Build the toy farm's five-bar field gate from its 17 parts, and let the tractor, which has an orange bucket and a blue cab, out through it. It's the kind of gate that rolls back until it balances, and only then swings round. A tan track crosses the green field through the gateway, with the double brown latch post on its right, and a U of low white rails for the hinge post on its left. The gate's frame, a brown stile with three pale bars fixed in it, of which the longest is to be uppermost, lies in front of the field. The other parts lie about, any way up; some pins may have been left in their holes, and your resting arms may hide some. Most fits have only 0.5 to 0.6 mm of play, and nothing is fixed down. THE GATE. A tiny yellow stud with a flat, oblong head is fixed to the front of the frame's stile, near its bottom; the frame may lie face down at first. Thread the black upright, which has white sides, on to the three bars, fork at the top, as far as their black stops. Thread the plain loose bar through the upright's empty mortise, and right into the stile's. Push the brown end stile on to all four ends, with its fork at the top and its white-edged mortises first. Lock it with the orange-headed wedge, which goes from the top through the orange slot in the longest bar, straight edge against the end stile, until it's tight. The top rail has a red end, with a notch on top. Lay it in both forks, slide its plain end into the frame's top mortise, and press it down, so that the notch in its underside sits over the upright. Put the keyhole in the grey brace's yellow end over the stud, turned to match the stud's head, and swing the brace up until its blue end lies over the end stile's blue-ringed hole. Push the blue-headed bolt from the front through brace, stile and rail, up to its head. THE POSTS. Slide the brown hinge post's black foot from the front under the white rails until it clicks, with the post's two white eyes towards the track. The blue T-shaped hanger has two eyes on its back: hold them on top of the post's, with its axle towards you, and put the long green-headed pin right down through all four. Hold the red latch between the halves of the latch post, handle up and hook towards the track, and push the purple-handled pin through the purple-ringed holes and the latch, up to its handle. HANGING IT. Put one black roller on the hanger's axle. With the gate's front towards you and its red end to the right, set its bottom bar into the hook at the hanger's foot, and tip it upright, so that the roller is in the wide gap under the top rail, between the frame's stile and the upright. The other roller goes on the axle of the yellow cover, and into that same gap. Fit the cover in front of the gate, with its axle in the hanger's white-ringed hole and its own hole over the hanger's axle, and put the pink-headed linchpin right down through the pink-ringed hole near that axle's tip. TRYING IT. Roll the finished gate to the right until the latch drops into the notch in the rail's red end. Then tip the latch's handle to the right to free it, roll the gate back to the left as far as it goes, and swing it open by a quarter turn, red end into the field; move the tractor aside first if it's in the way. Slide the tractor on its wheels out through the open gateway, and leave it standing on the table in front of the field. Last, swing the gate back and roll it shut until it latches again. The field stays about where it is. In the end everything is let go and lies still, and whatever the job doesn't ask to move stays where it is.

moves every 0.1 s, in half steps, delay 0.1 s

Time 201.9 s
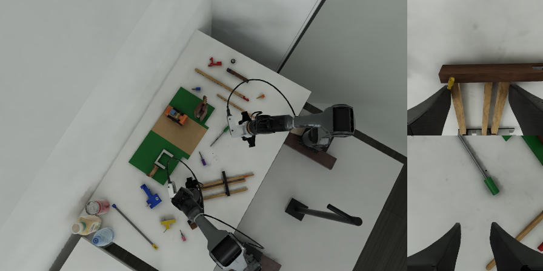C581 R541847308477597510482486597032 L493862242524597506476500597065

R524506553491554505500
R524508553491552505500
R523508551491552505500
R523510551491552508500
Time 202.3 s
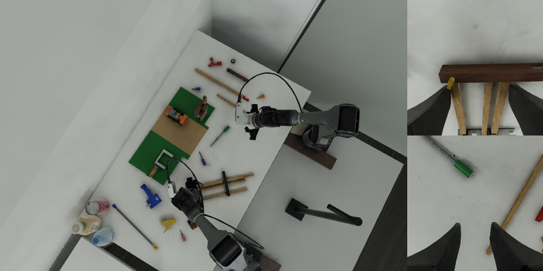C581 R547846315479597512511490599032 L493862242524597506476500597065

R524512549491552508500
R525512546492550507500
R515512533494536506500
R511514531496532505500
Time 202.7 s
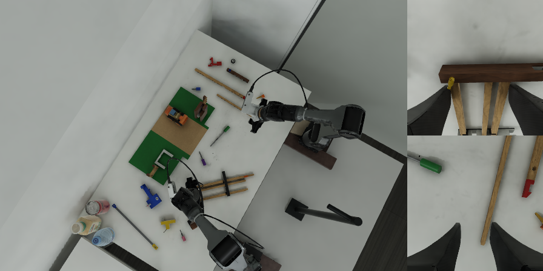C581 R552847321479597513538495592032 L493862242524597506476500597065

R510516529496528505500
R508514525496526505500
R501518521499516503500
R493522516501510502500
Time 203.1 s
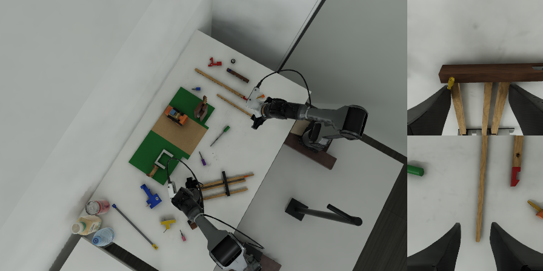C581 R555848324480597514550498586032 L493862242524597506476500597065

R490526515
R491530517
R491532517
R492532518
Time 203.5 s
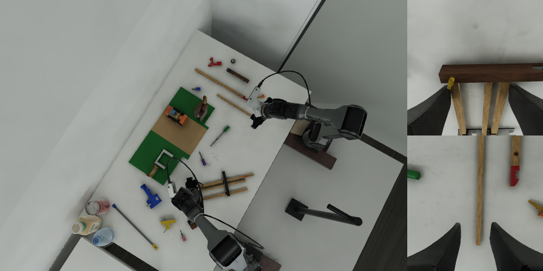C581 R555850324479597514553499585032 L493862242524597506476500597065

R491526517
R493520516
R494516513
R495514512
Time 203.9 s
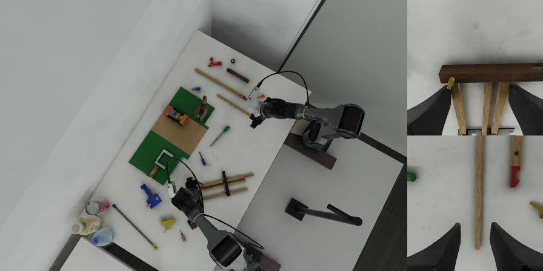C581 R554852325479597514554499584032 L493862242524597506476500597065

R495514512
R495516512
R496512509
R496506505
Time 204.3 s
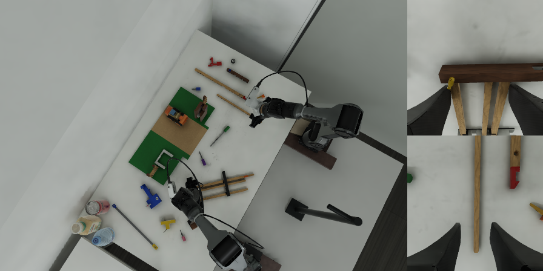C581 R554853326479597515554499584032 L493862242524597506476500597065

hold
hold
hold
hold
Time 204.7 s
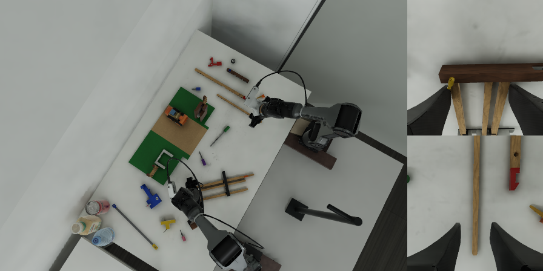C581 R554854326480597515554498584032 L493862242524597506476500597065

R497512502
R493524504
R495522503
R497522502
R498522501
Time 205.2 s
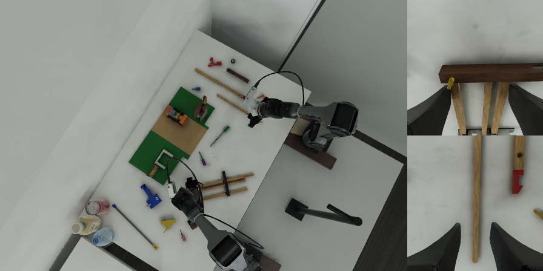C581 R553856327479597515553498585032 L493862242524597506476500597065

R499522503
R501518502
R500516500
R500516500
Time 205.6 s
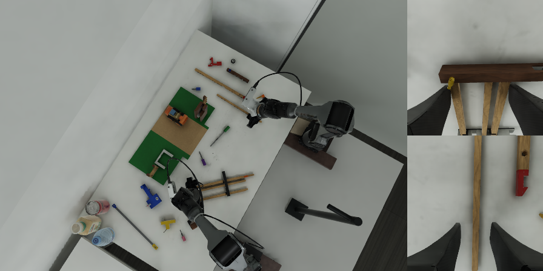C581 R552860327479597515553498585032 L493862242524597506476500597065

R500518500
R500516500
R500510500
R502506499
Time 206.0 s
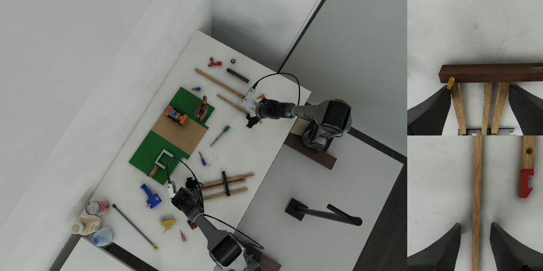C581 R552862328480597515553498585032 L493862242524597506476500597065

hold
hold
R503500498499502498468
R503500498499502498468
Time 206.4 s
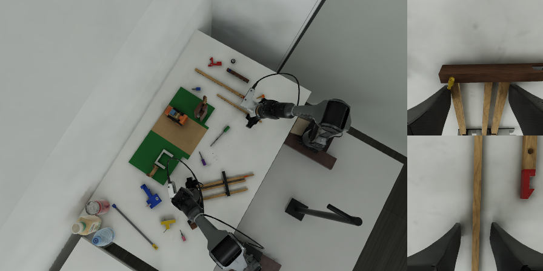C581 R552863328479597515553498585025 L493862242524597506476500597065

R502500499500500500483
R502500499500500500495
R502500499500500500495
R502500499499500498495
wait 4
R505480497
R509460492498498497494
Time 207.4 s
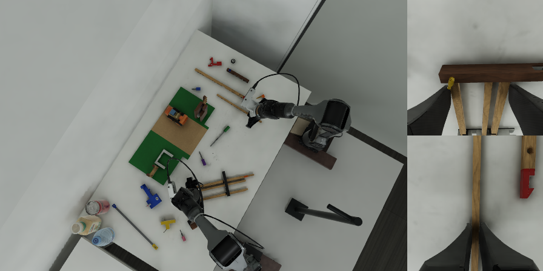C581 R552863328480597515554498584007 L493862242524597506476500597065

R527440470499494498494
R536428451500490500494
R536442430500484500494
R533464418499480498494
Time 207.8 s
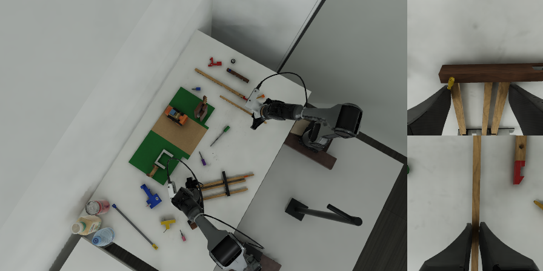C581 R555855325480597515552497585007 L493862242524597506476500597065

R529478416499478498494
R518488443501484497494
R512492442501482497494
R509494432501478497494
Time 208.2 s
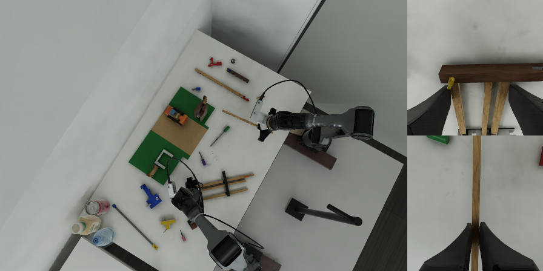C581 R560849311479597511541498591007 L493862242524597506476500597065

R510492418501472497494
R507496440501480497494
R509498441502480499494
R509498432502476499494
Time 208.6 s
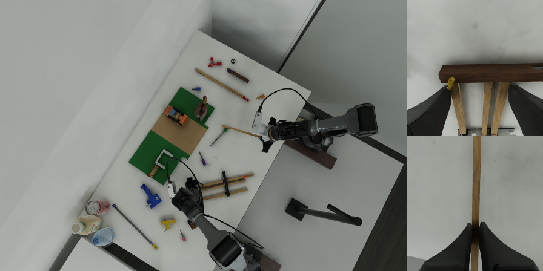C581 R561848300479597508529498596007 L493862242524597506477500597065

R512496418502470499494
R509498441503478498494
R512498442503480501494
R513496435503476501494
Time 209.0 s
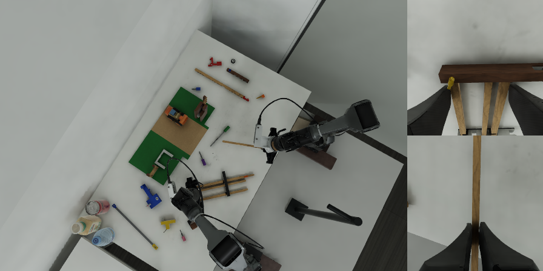C581 R564848289478597506515498599007 L493862242524597506477500597065

R516496421503472501494
R521496418502470503494
R526500418502472503494
R518502443503480501494
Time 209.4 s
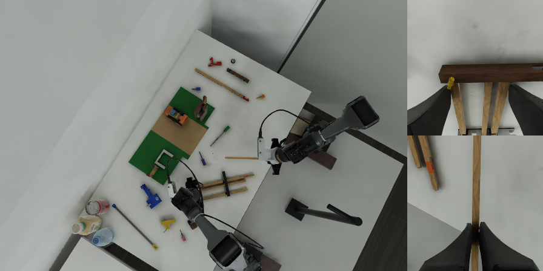C581 R568847276477597502500498600007 L493862242524597506477500597065

R516504449503482501494
R516506449502480503494
R519508449502480503494
R517508453500482504494
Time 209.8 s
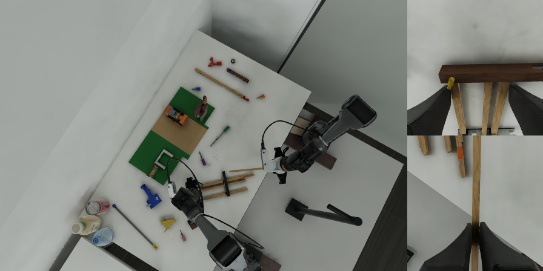C581 R572848268476597500489498599007 L493862242524597506477500597065

R513510460500486504494
R511512463499486503494
R509516472499488503494
R507518477501490502494
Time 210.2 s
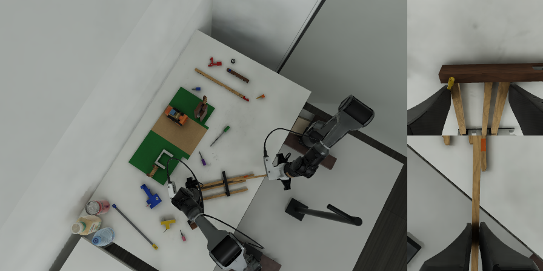C581 R575849262476597497483498598007 L493862242524597506477500597065

R506522483502492503494
R504524486502492503494
R500526488501494502494
R497526490501494502494
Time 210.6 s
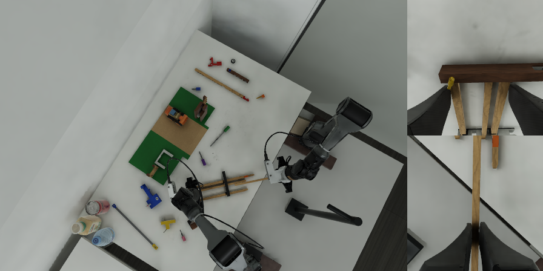C581 R576852260475597496480498598007 L493862242524597506477500597065

R494526494
R494526497
R492524498
R491522496
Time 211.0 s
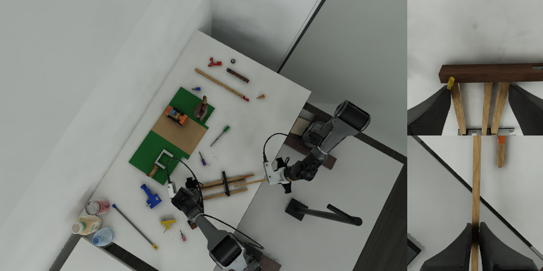C581 R576855259475597496478498598007 L493862242524597506477500597065

R491520496
R490518499
R491518501
R491518501
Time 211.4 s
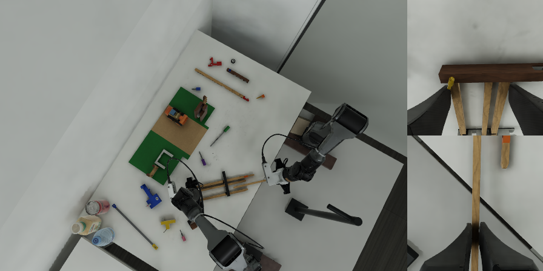C581 R575858258475597496477498597007 L493862242524597506477500597065

R493514500
R496510500
R496506500
R497506502
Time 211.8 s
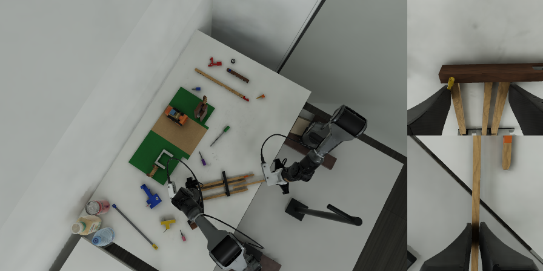C581 R575859258475597496477498597007 L493862242524597506477500597065

R498506501
R498506501
R498504501
hold
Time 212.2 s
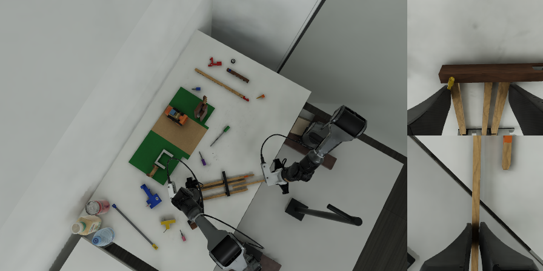C581 R574860258475597496477498597007 L493862242524597506477500597065

hold
hold
R498504497501504497494
R496506493501506495494
R490504492
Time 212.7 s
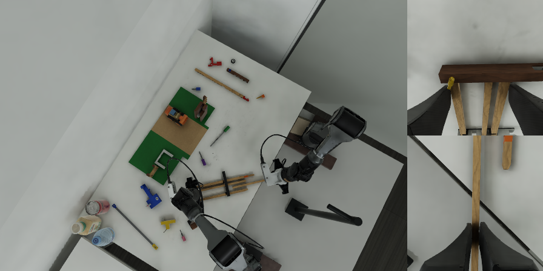C581 R574861259475597497477497597007 L493862242524597506477500597065

R484498489499502498494
R487496489
R492496491
R495494491
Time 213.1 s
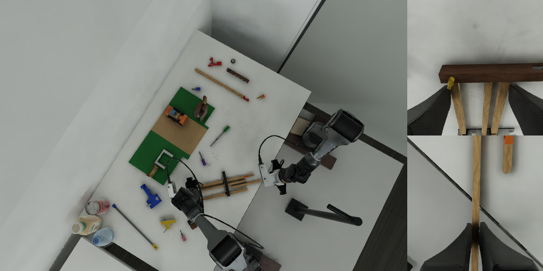C581 R573862258476597498478496598007 L493862242524597506477500597065

R496494493
R496494493
R498494492
R499494494
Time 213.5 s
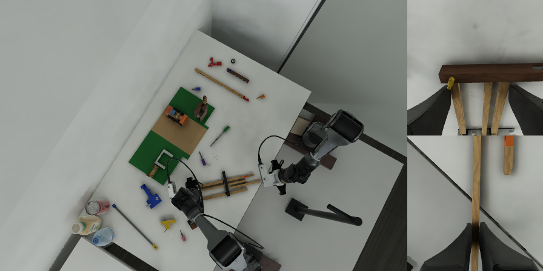C581 R572862258476597498478497598007 L493862242524597506477500597065

R500496496
hold
hold
hold
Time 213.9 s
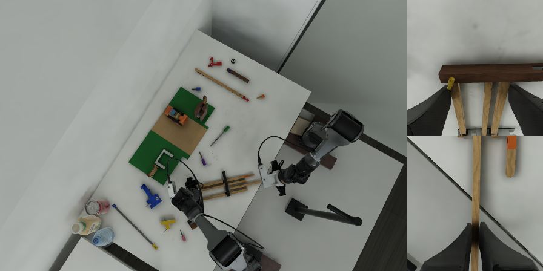C581 R572861257476597497478498598007 L493862242524597506477500597065

hold
R496500500
R491500501
R488500500
R487500501
R491502501
R494502501
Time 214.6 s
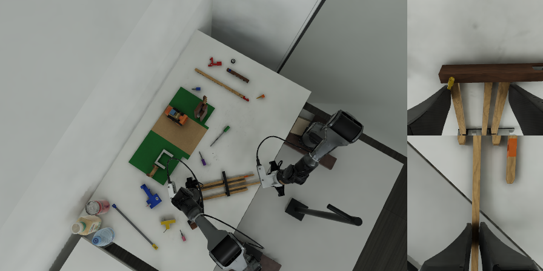C581 R571861256476597497478498598007 L493862242524597506477500597065

hold
hold
hold
hold
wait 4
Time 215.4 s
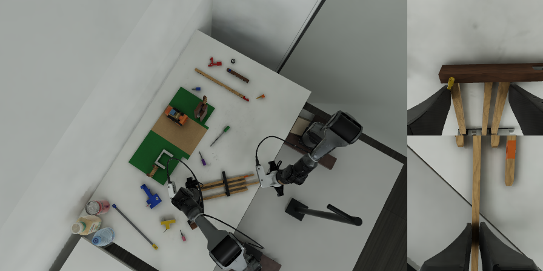C581 R570861257476597497478497598007 L493862242524597506477500597065

R498500501
R496500500
R495500499
R494500497
R496500498
hold
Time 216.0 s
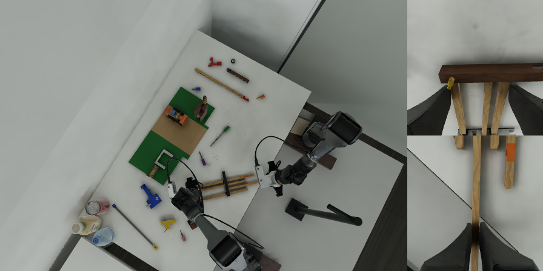C581 R569861257476597498478497598007 L493862242524597506477500597065

hold
hold
R491500496
R484500496
R469500495499498505494
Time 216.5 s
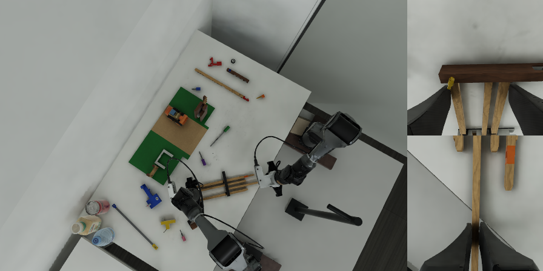C581 R569861256477597498478497598007 L493862242524597506477500597065

R461502493500496507494
R452502489497498506494
R447500485
R444498487
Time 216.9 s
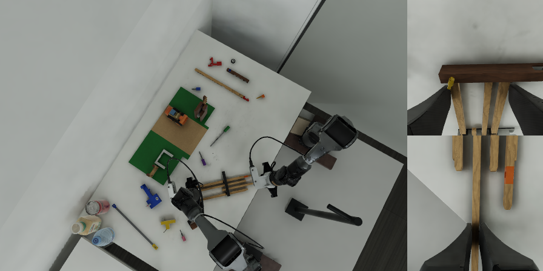C581 R562862255475597498478497597007 L493862242524597506476500597065

R444498487498502501495
R448496487
R454496490
R464496494
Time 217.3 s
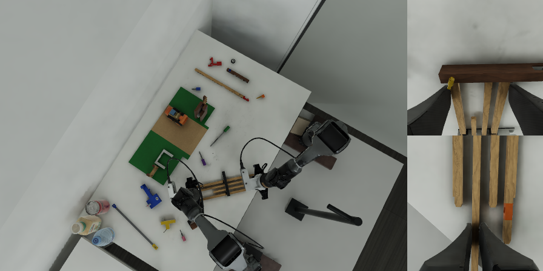C581 R554862253474597497478497598007 L493862242524597506476500597065

R466496494
R465496493
R465496493
R464496494
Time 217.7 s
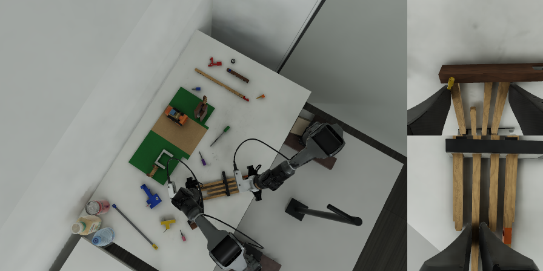C581 R547862252474597497478497598007 L493862242524597506476500597065

R466496494
R471496494
R482496497
R487496498
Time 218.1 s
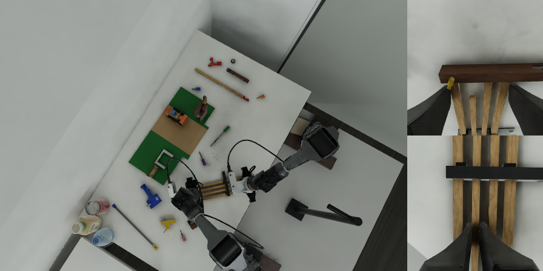C581 R541862250475597497478497598007 L493862242524597506476500597065

R487496498
R485496497
R484496496
R485496497
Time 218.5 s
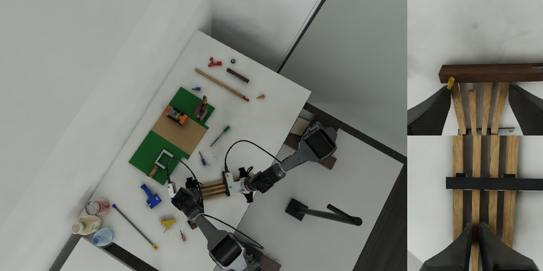C581 R539862250475597497478497598007 L493862242524597506476500597065

R487496498
R493496500
R497496499
hold
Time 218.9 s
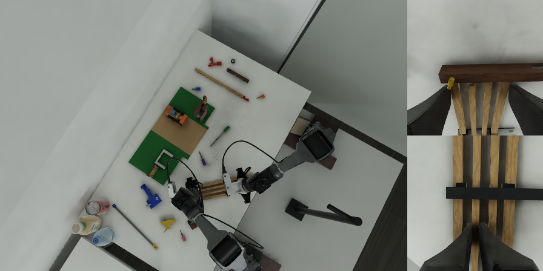C581 R536862249475597497478497597007 L493862242524597506476500597065

hold
R500496500
R500496500
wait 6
R496498500
R492498498
R486498496
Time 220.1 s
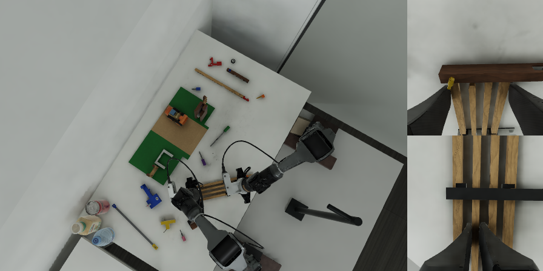C581 R536862249475597497478497598007 L493862242524597506476500597065

R481498495
R478498494
R481498495
R481498495
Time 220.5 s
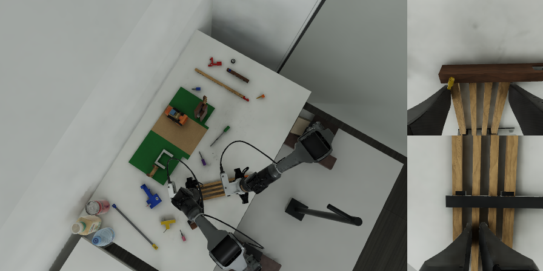C581 R534862249475597497478498598007 L493862242524597506476500597065

R481498495
R485498495
R489498497
R495498499
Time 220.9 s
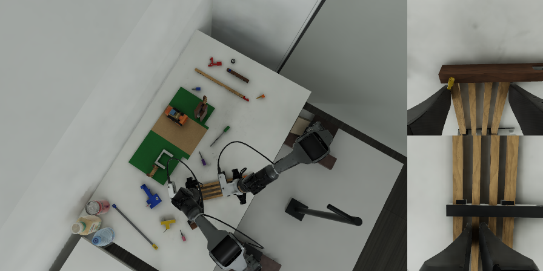C581 R532862248475597497478497598007 L493862242524597506476500597065

R495498499
R495498499
R495498499
R496498498
hold
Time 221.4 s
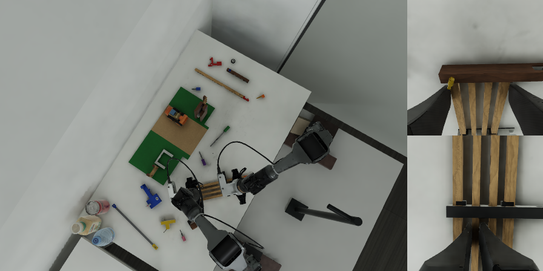C581 R532862248475597497478497598007 L493862242524597506476500597065

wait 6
R498498497498500504495
R497496495
R497496495
R497496495
R497496495498500504514
R497496495498500504505
R498496497
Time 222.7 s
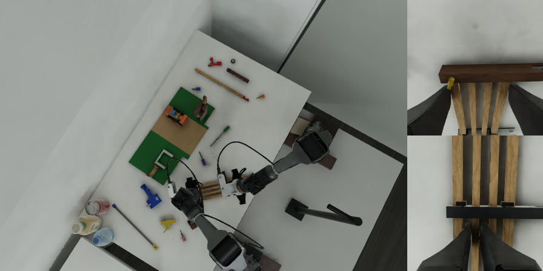C581 R532862248475597497479497598011 L493862242524597506477500597065

R500498496
R504500500
R505500501
R505500501
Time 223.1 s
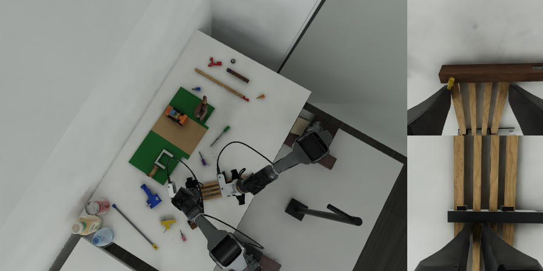C581 R531862247473596496479498598011 L493862242524597506477499597065

R508482502
R509464504503498498500
R509468507
R506480503
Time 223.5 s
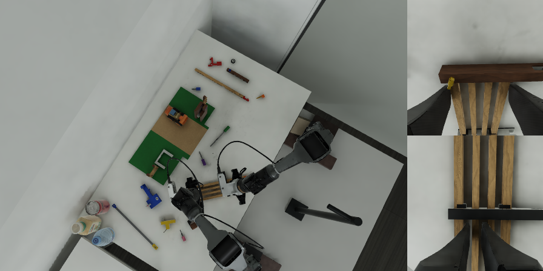C581 R531859248473596496479498598011 L493862242524597506477499597065

R504490500
R503494498
R502494499
R502494499
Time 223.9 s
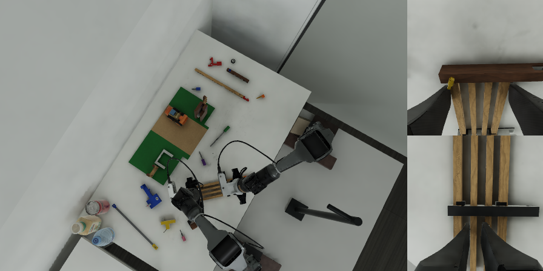C581 R531858248474596497479497598011 L493862242524597506477499597065

R502494499
R502496499
hold
hold
